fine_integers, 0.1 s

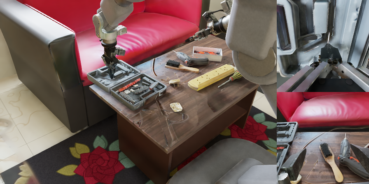R 423 -209 190, 81 13 -58, 16 -99 1, 88. L 591 141 22, 0 0 -100, -100 -10 0, 1. Camera -305 683 705, 63 -50 -59, -62 -79 0
42325,-20867,19048,-27252,-2309,-14084,8820,59093,14052,2178,-23274,21076,-33,109

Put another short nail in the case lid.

42325,-20867,19047,-27252,-2309,-14084,8820,59088,14214,1646,-23362,20997,-40,1609
